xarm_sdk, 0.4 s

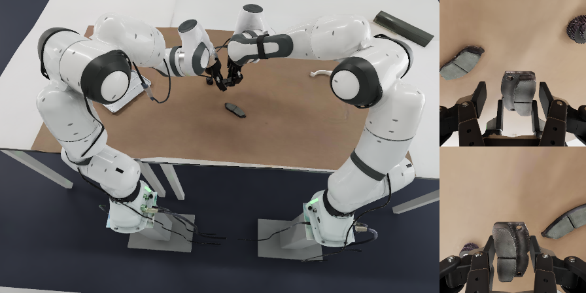R 500 21 87, -5 17 -98, -94 -33 0, 42. L 481 59 86, 11 -36 -93, 95 32 -1, 66. Camera -285 29 969, 45 2 -89, 6 -100 1
right.set_servo_cartesian([500.4, 21.4, 86.9, -179.7, 10.0, -70.5])
right.set_gripper_position(408)
left.set_servo_cartesian([481.1, 59.0, 85.5, -179.2, 21.7, 109.0])
left.set_gripper_position(633)

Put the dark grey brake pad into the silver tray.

right.set_servo_cartesian([500.6, 21.2, 86.9, -179.7, 10.0, -70.5])
right.set_gripper_position(27)
left.set_servo_cartesian([483.0, 57.6, 87.3, -180.1, 22.1, 109.6])
left.set_gripper_position(249)
